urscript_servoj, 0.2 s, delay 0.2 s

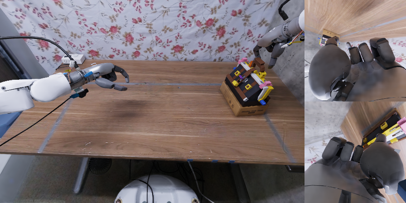R joints -16 -68 -25 -89 -42 26 54, 623 -459 251, 2 -43 -90, -100 -9 2, 62, tips -48 -125 238, -47 -200 239, -13 -138 139, 5 -143 129, 24 -149 124. L joints 15 81 69 -109 -8 -15 8, 527 139 199, 0 -67 -74, 100 -6 5, 31, tips -57 147 225, -55 186 225, -25 148 130, -6 153 123, 13 163 111. Camera 39 18 617, 69 2 -73, 1 -100 -1
servoj([-0.2773, -1.1791, -0.4324, -1.5598, -0.7281, 0.4563, 0.9500]) # right
rq_move(86) # right
set_thumb([-0.048, -0.125, 0.238]) # right
set_index([-0.047, -0.200, 0.239]) # right
set_middle([-0.013, -0.138, 0.139]) # right
set_ring([0.005, -0.143, 0.129]) # right
set_little([0.024, -0.149, 0.124]) # right
servoj([0.2538, 1.4098, 1.2020, -1.9089, -0.1422, -0.2656, 0.1457]) # left
rq_move(171) # left
set_thumb([-0.057, 0.147, 0.225]) # left
set_index([-0.055, 0.186, 0.225]) # left
set_middle([-0.025, 0.148, 0.130]) # left
set_ring([-0.006, 0.153, 0.123]) # left
set_little([0.013, 0.163, 0.111]) # left

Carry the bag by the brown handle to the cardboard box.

servoj([-0.2739, -1.1712, -0.4347, -1.5645, -0.7291, 0.4546, 0.9534]) # right
rq_move(75) # right
set_middle([-0.013, -0.139, 0.139]) # right
set_ring([0.005, -0.144, 0.129]) # right
rq_move(164) # left
